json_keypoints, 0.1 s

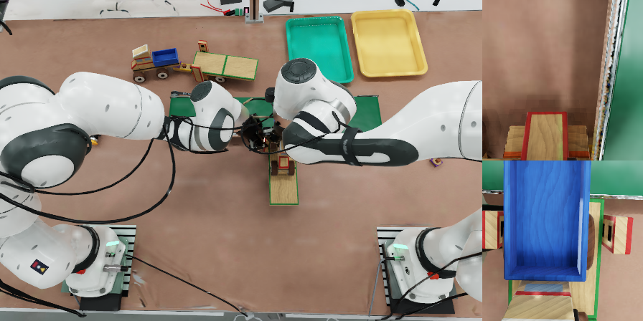R 312 -94 186, -3 -2 -100, 2 -100 2, 32. L 360 -36 83, -5 -49 -87, 100 0 -6, 31. Camera -22 4 1024, 31 4 -95, 1 -100 -4
{"right": {"points": [315.9, -91.5, 306.0, 311.3, -67.6, 185.6, 312.2, -119.6, 186.5]}, "left": {"points": [365.6, 22.1, 188.1, 385.4, -36.3, 82.0, 334.2, -36.5, 84.9]}}

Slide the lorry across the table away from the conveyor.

{"right": {"points": [293.2, -98.4, 304.2, 288.0, -89.2, 184.2, 287.8, -109.2, 184.3]}, "left": {"points": [367.2, 22.5, 188.0, 372.7, -36.2, 83.0, 352.7, -36.4, 83.9]}}
